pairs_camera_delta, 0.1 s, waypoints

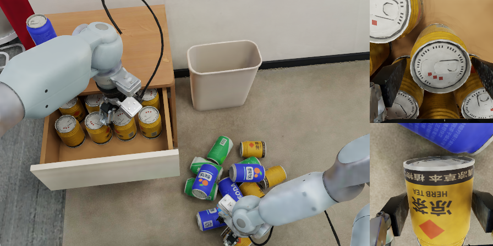R 171 392 1125, 0 51 86, 72 -59 36, 65. L -180 -10 950, 0 50 86, -61 69 -40, 75. Camera 1193, 0 -51 -86

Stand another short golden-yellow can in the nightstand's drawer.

R: position x=-1 y=-1 z=+1 rotation rx=+0.3 ry=+0.1 rz=+0.4 grip=-28 | L: position x=+2 y=+3 z=+0 rotation rx=-0.4 ry=+0.0 rz=-0.3 grip=+5
